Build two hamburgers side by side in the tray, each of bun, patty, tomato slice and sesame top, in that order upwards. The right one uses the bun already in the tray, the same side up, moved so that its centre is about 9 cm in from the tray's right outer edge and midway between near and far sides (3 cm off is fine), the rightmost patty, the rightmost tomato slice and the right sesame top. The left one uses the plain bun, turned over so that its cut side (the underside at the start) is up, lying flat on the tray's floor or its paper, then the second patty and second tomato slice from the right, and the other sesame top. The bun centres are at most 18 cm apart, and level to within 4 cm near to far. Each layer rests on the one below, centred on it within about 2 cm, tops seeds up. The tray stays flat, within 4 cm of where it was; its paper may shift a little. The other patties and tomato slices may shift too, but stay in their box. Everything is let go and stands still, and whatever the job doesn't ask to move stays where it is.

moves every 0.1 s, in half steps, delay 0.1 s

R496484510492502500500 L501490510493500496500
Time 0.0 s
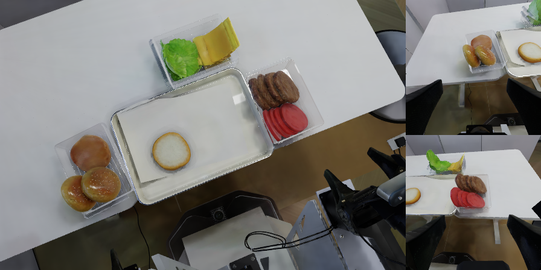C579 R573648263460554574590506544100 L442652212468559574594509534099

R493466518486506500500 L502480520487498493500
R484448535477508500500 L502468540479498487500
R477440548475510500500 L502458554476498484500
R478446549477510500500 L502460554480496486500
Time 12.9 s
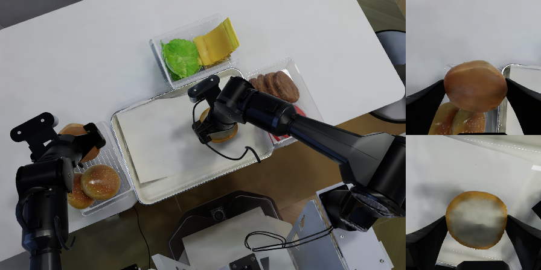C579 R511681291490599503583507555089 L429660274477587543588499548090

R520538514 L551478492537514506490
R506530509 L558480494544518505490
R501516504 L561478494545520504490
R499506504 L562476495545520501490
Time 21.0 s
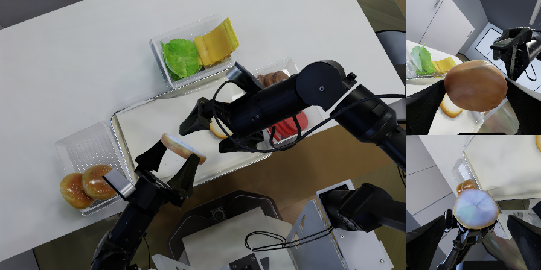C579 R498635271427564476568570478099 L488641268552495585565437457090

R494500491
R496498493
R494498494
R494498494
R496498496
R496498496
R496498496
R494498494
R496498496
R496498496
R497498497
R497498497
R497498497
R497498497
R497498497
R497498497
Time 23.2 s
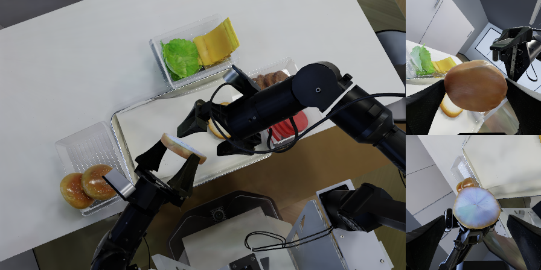C579 R497635270426563475567570477099 L488641268552495585565437457090

R497512500514492520500
R497514500519490526500
R499510501524488530500
R499504501526488533500
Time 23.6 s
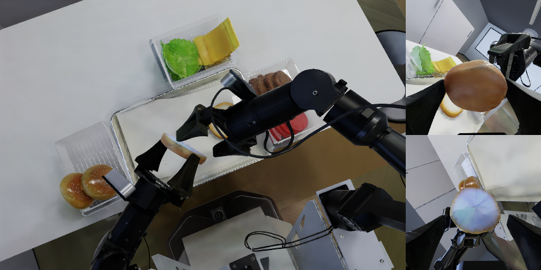C579 R495639270421555474560578484099 L488641268552495585565437457090

R494504500521490527500
R489504497517494520500
R483504497511498512500
R480508494506498506500
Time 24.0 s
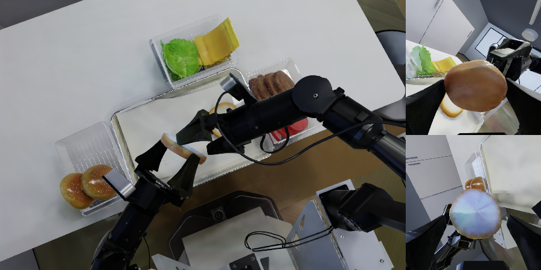C579 R493640270415547476550586493099 L488641268552495585565437457090

R485508493
R487512493
R486512494
R486512494
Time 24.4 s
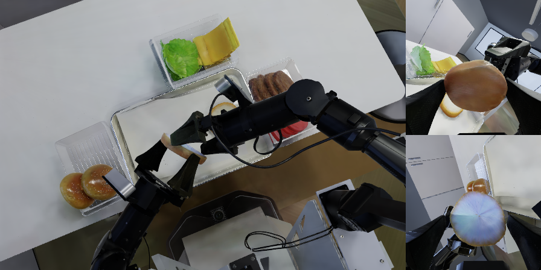C579 R490641269415547477549587494099 L488641268552495585565437457090

R490510496
R490508496
R490508496
R486508494
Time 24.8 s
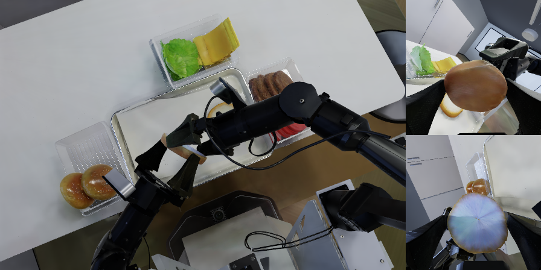C579 R488643269415547477549587494099 L488641268552495585565437457090

R490506496
R496504499
hold
hold
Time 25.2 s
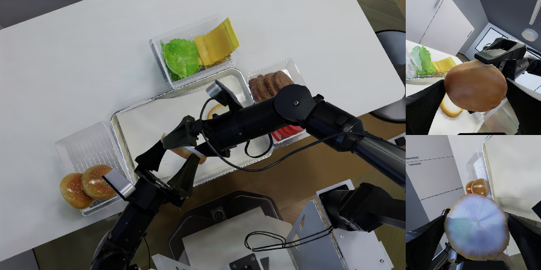C579 R487643268415547477550587494099 L488641268552495585565437457090

hold
R500500500503498500481
R499500499503498500481
R499498499501500501487
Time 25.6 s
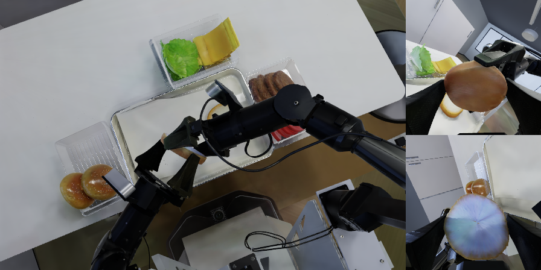C579 R487644268415547477549587494091 L488641268552495585565437457090

R500498500501500501490
R500500500501500501490
R501500499500500500490
hold
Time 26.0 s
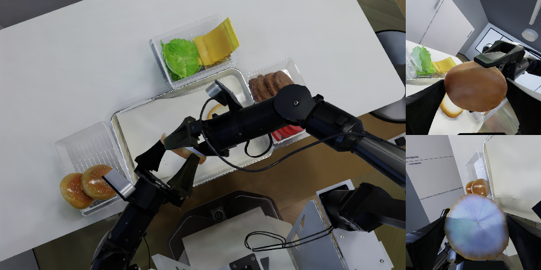C579 R487644268415547477549587494091 L488641268552495585565437457090

hold
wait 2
L500500500499500499514
L500500500499500499511
L500502500500500500507
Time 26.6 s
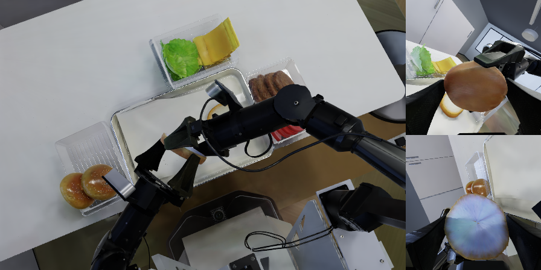C579 R487644269415547477549587494091 L488641268552495585565437457098

hold
hold
hold
L486504480499500501500
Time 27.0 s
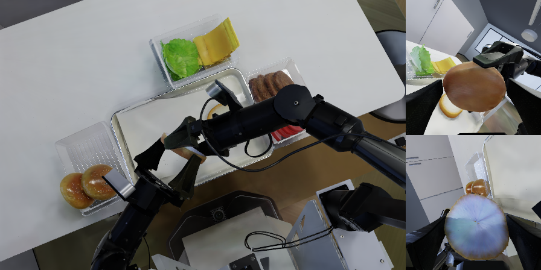C579 R487644269415547477549587494091 L488641268552494585564437457099

L472506457497500503500
L460506438497498503500
L457508430496498504500
L466510447496498504500
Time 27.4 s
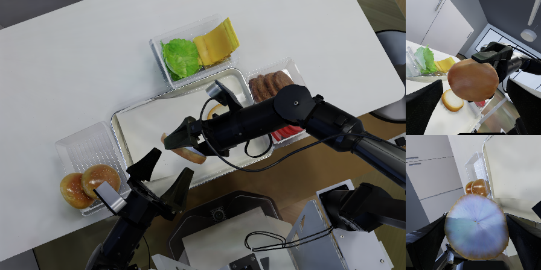C579 R487644269415547477550587494091 L482640259551494586565438457099

R499504501506498494490 L468514461498490516500
R497508503510496490490 L465514470502482526500
R496518510520494481490 L461514482505476534500
R494526517529494475490 L459518495504472538500
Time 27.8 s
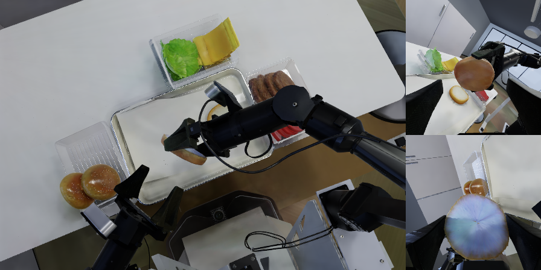C579 R487644268417551477553585499091 L478641253546497589574446460099

R493538521534494470490 L458516502504470541500
R492542524537496467490 L456516503502468542500
R492542527539496468490 L450514503496468542500
R491542528540496470490 L448512503491468542500
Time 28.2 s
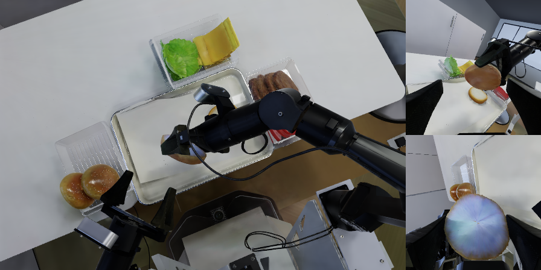C579 R487650270429569484567573516091 L472643252532503595590467470099

R491540528542496471490 L445508503485470539500
R490540530543498472490 L448504503482472539500
R490538530543498475490 L449504502477474536500
R488538531546496478490 L450504501470476535500
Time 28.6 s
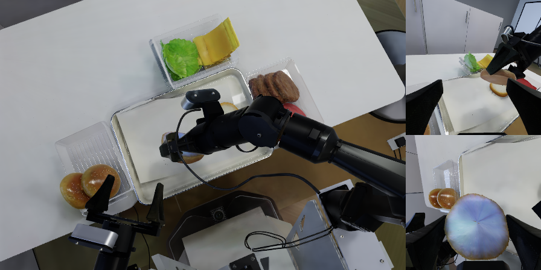C579 R486657272442581498577555533091 L464645252517518597598485486099

R488536531547496480490 L450504501466478530500
R485534531548494481490 L452504499463480528500
R485532531548492484490 L453504498460484525500
R482532531547492485490 L458510496453486520500
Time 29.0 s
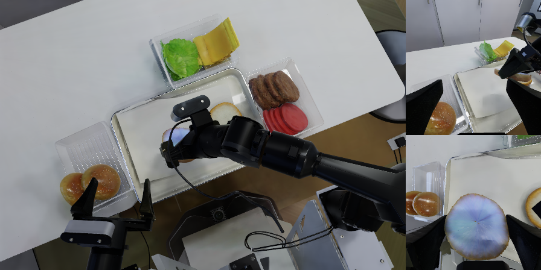C579 R486663275452586517581535547091 L457646252502538593600500498099

R483534528548488487490 L463512497452490516500
R487540527548488487490 L468512495450490512500
R487544527547486488490 L469510494449492508500
R487546527545484489490 L466510494449492505500
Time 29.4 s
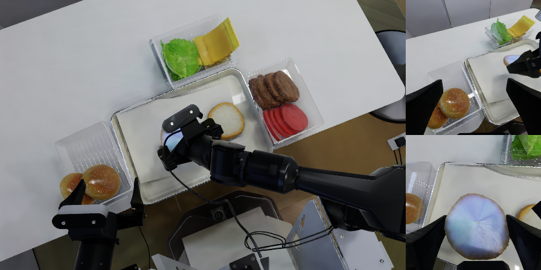C579 R484669279458583536579515559091 L451648251493561579600508503099

R487552521534484492490 L470508492453494501500
R488552514523488495490 L477508494460496496500
R489550508516490496490 L483506494468498495500
R490538504510492499490 L487502496476498495500
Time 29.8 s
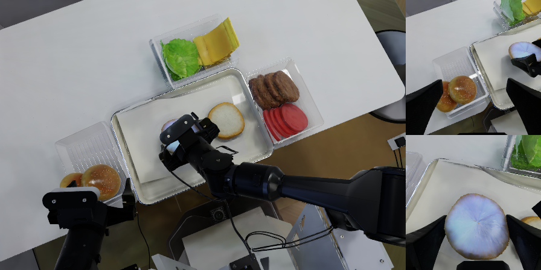C579 R484677282459579546576502565091 L447649250491577563600508504099

R491532503507494499490 L489502497479500495500
R493528501503496500490 L489500497480500494500
R494526500 L489500497480500494500
R494526500 L490500496483500494500
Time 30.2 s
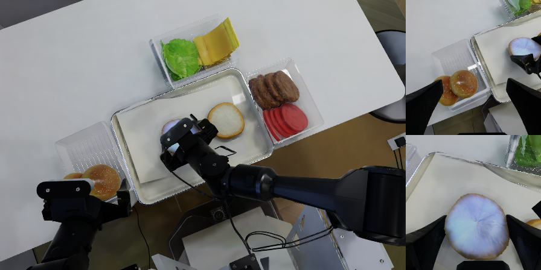C579 R483681282458578547575501566091 L446649250493584554600506503099

R494524500 L492500497483498494500
R496522499 L492500497486498494500
R497516500 L492500497485498493500
R497510500 L489500497482500490500
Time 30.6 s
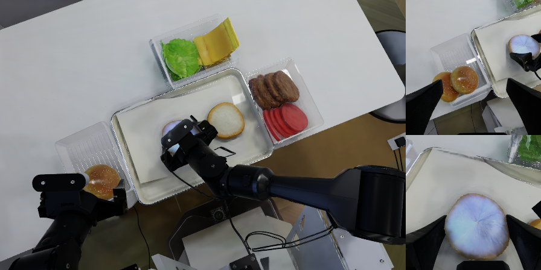C579 R483683282458578547575501566091 L444650249495588548600503503099

R497508500 L492498497487500493500
R497508500 L497498497492500494500
R497508500
R497508500 L499496499
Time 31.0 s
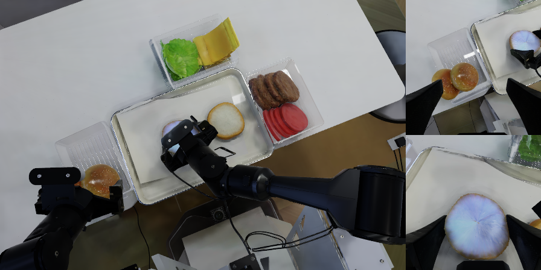C579 R483683282458577547575502566091 L444651249498591542600500503099

R497508500 L497496500
R497506500 L497496500
R497504500 L500496500
L500496500
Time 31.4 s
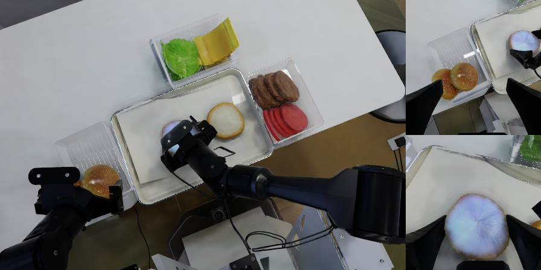C579 R483684282457577547575501567091 L444651249499591542600500503099

L500496500
L499496499
L499496499
L500496500
L500496500
L500496500
L499496499
L499496499
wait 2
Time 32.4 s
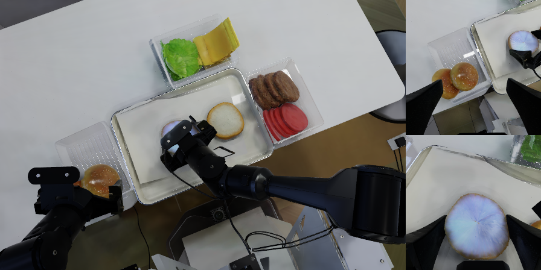C579 R483684282457577547574501567091 L444650249499591542600500503099

hold
hold
hold
hold
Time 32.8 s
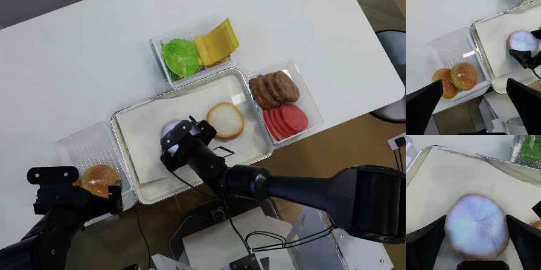C579 R483684282457577547574501567091 L443650249499591541600500503099

hold
R501500499500500500514
R501500499501500499510
R501500499501500499506
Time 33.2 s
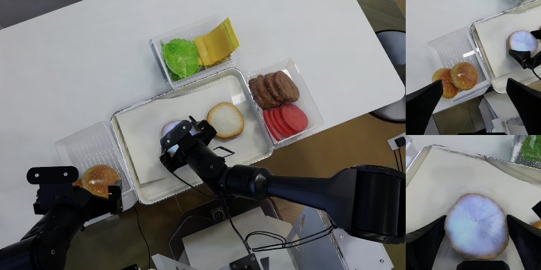C579 R483685282458578547574500567099 L443650249499591541600499503099

R501494501
R501490504
R501490504
R501470504
R501448504
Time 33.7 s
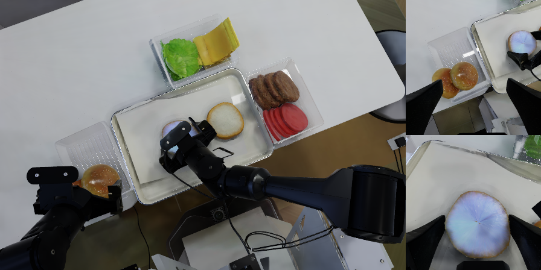C579 R483686281458578546574500567099 L443650249499591541600499503099

R518418510499508504500
R538392519493518507500
R560400528489528508500
R574422537486536508500
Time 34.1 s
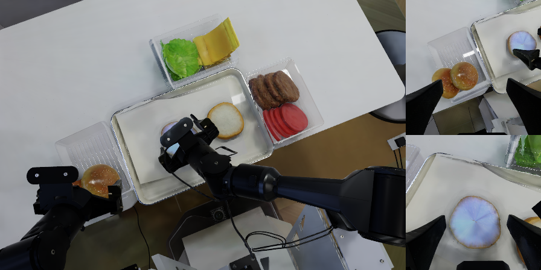C579 R486674282459579545577504563099 L443650249499591541600499503099

R565450529487530507500
R567458529486532508500
R576458530484534510500
R563464525489528508500
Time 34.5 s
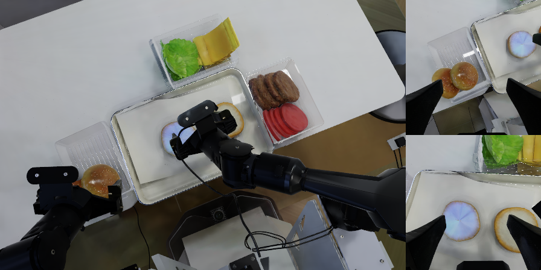C579 R496668287464581546587512547099 L443650249499591541600499503099

R566462528489530508500
R570462532486534508500
R559468527489528508500
R565470527486530508500
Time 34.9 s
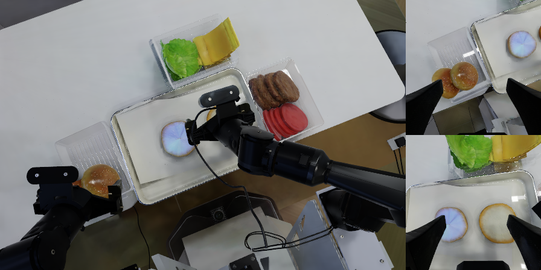C579 R505664292468583546593519530099 L443650249499591541600499503099

R572470528484534510500
R583470531481540510500
R587474530480542511500
R586480526480542511500
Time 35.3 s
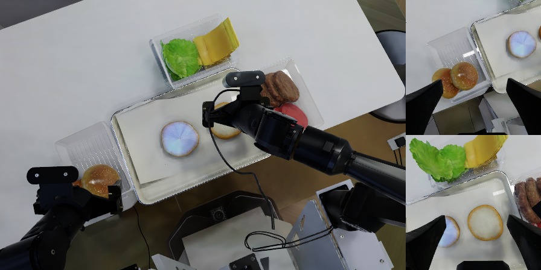C579 R515661298473586544596526509099 L443650249499591541600499503099

R584484521479542510500
R582490518479542510500
R580492514477542511500
R578496514477540511500
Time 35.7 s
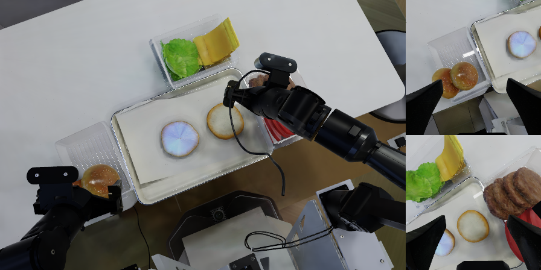C579 R528661302479589539594530482099 L443650249499591541600499503099

R576498513476540509500
R572502514476540509500
R570504515477540511500
R566502517479540512500
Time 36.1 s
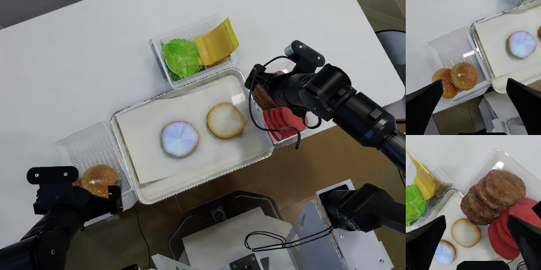C579 R539662306482593532584531456099 L443650249499591541600499503099

R563504517479538512500
R544502508484526507500
R537500506486522508500
R534500509486522508500
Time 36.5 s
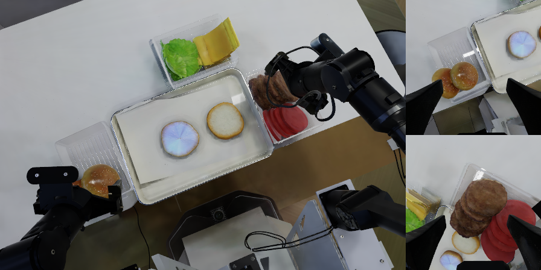C579 R548664309484595526574530439099 L443650249499591541600499503099

R535500511487524510500
R524498505490516507500
R516500502493512504500
R510504502496508504500
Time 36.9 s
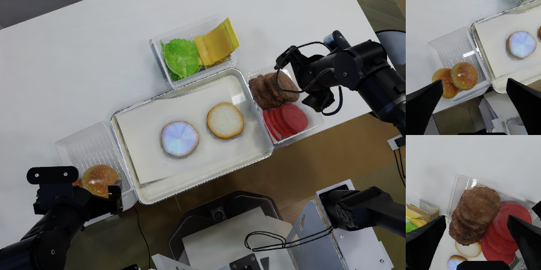C579 R552665311483596523565528430099 L443650249499591541600499503099

R510508502496508504500
R508508503496508504500
R508510503496508504500
R508512503496508504500
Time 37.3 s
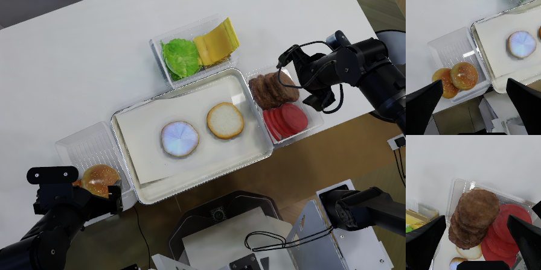C579 R553667311483596521563527427099 L443650249499591541600499503099

R507508502497506506500
R506502500
hold
hold
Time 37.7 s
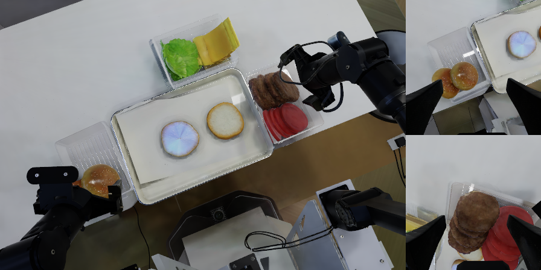C579 R554668312482596520560527425099 L443650249499591541600499503099

hold
hold
hold
hold
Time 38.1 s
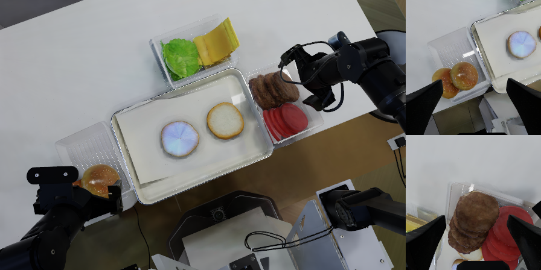C579 R554669312482596520560527425099 L443650249499591541600499503099

R499496499
R500496500
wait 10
R500506500
R499512501
R500514503
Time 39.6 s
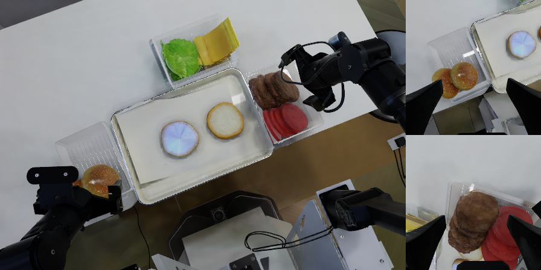C579 R554669312481596520560527425099 L443650249499591541600499503099

R499516504
R499520504
R499520504501500501500
R499524504
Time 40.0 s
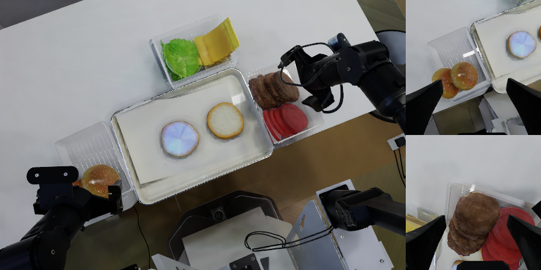C579 R554670312481596522560529425099 L443650249499591541600499503099

R499526504
R499524504
R499526504
R499526504497500500500
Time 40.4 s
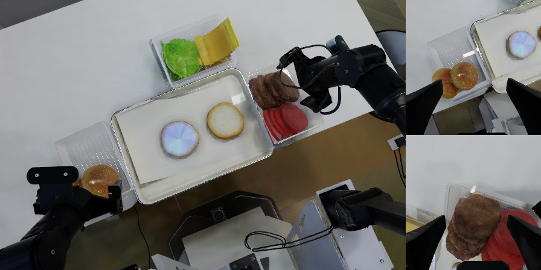C579 R554672313480595523560530425099 L443650249499591541600499503099

R499526504
R497526506
R497528506
R499526504
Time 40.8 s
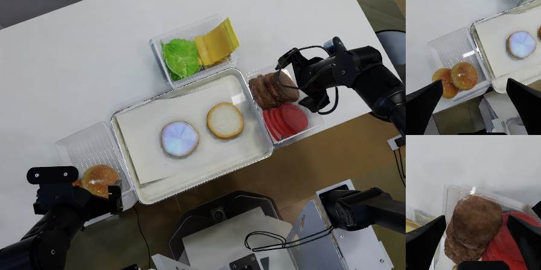C579 R554675313480595523559530425099 L443650249499591541600499503099

R497526503
R496526504
R496526504
R496520501
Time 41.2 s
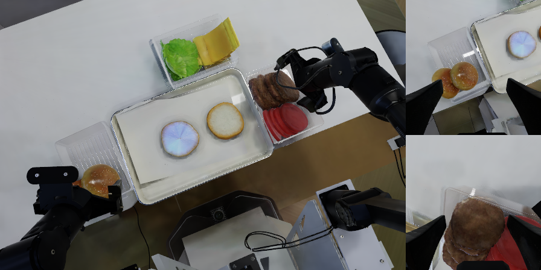C579 R554677314480595523559530425099 L443650249499591541600499503099

R496516499
R496512499
R496512499
R497512497
R496512499
R496512499
R496512499
R496512499
R496512499
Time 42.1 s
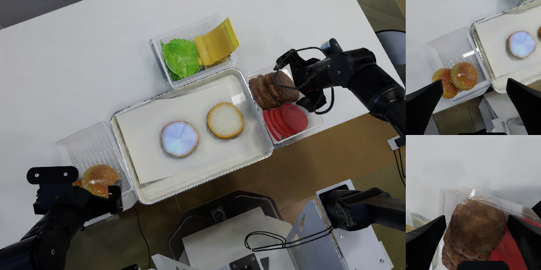C579 R554678314480595522559530425099 L443650249499591541600499503099

R499508499
R499506499
hold
hold
